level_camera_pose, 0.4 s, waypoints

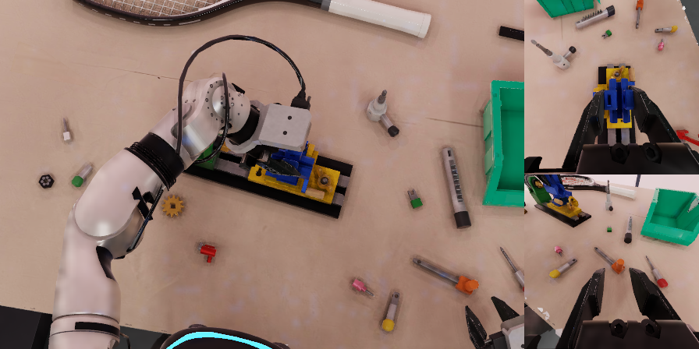R 294 880 68, -27 48 83, 95 -2 32, 35. L 48 842 264, 67 71 -20, -29 1 -96, 33. Camera 936, 0 96 28, 100 0 0
R573720267473548583595498532035 L512711316567571480471501404033

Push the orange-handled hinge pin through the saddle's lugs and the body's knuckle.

R576719267476550583595497530035 L512711316567571480471501404000
